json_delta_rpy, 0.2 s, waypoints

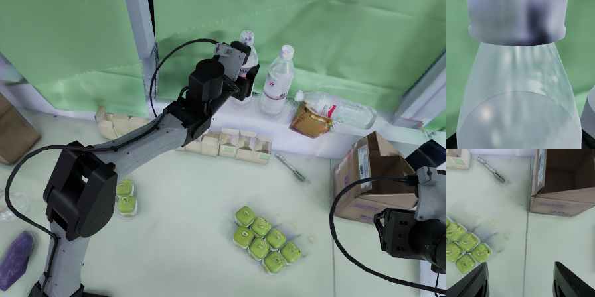R 214 -298 323, 55 3 -84, 7 -100 0, 49. L 582 3 285, 92 -39 -8, -39 -92 0, 64. Camera 11 -3 814, 51 3 -86, 15 -99 5

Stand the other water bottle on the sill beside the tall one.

{"right": {"position": {"x": 0.0, "y": 0.0, "z": -0.1}, "grip": 0.51}, "left": {"position": {"x": -11.9, "y": 6.5, "z": 27.8}, "rotation": {"roll": -1.9, "pitch": -3.0, "yaw": 1.0}, "grip": 0.24}}
